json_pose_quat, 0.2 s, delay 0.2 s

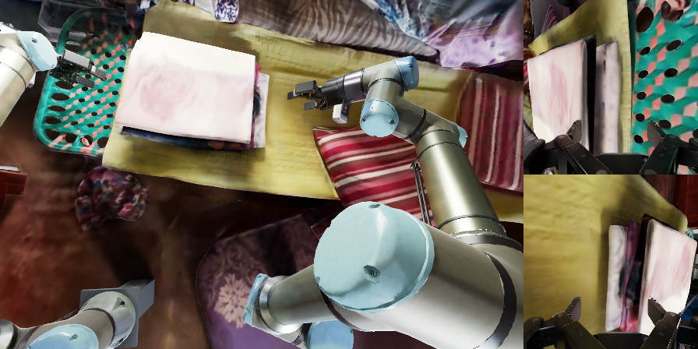R 631 -265 126, 12 65 -75, 3 75 66, 88. L 692 330 98, -7 -70 -71, 6 71 -71, 88. Camera 278 -71 836, 17 -11 -98, -2 -99 11
{"right": {"position": [0.631, -0.265, 0.126], "rotation": [0.053, 0.035, 0.934, 0.353], "gripper": 0.088}, "left": {"position": [0.692, 0.330, 0.098], "rotation": [0.022, -0.044, -0.923, 0.381], "gripper": 0.088}}

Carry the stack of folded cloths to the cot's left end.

{"right": {"position": [0.641, -0.238, 0.071], "rotation": [0.020, 0.047, 0.923, 0.381]}, "left": {"rotation": [0.022, -0.043, -0.923, 0.381]}}
